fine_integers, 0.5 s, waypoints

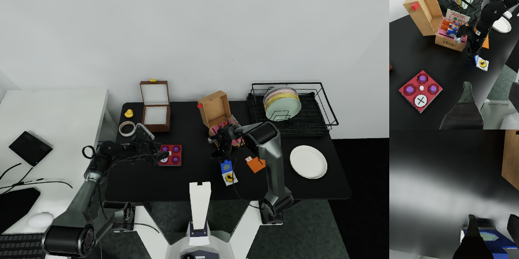R 260 -147 45, -16 -3 -99, 28 -96 -2, 39. L 202 127 311, 30 -70 -65, -78 -57 25, 50. Camera -167 10 1078, 51 -2 -86, -5 -100 -1
26000,-14728,4506,30925,4460,-2550,3874,20238,12671,31131,22222,-9789,8221,4952

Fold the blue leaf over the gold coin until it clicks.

24247,-15449,5641,31036,4337,-2135,3814,20171,12627,31101,22232,-9791,8222,5031
